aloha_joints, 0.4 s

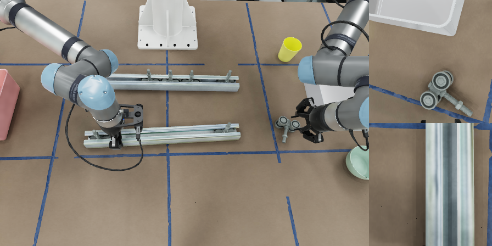R joints 40 -51 78 -79 116 -31, 538 -175 24, 0 0 -100, 100 3 0, 54. L joints -60 -118 -85 -75 -142 233, 540 424 120, -34 -5 -94, 92 18 -34, 39. Camera 853 -6 814, -42 7 -91, 5 100 5
[-1.046, -2.068, -1.476, -1.314, -2.477, 4.070, 0.44, 0.692, -0.882, 1.357, -1.373, 2.025, -0.536, 0.62]

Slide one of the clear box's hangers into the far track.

[-1.018, -2.517, -0.892, -0.937, -2.316, 3.616, 0.44, 0.692, -0.882, 1.357, -1.373, 2.025, -0.536, 0.16]
